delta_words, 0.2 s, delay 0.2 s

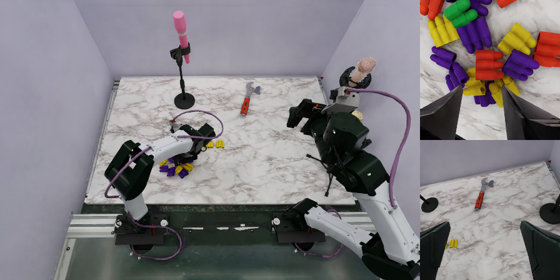R 291 544 420, 3 15 99, 98 18 -6, 87. L -122 885 420, -41 84 34, 86 24 45, 46. Camera 947, 0 86 51, 100 0 0

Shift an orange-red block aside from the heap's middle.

R right 0 tipaway 0 L right 4 down 6 away 6 cw 1 close 1
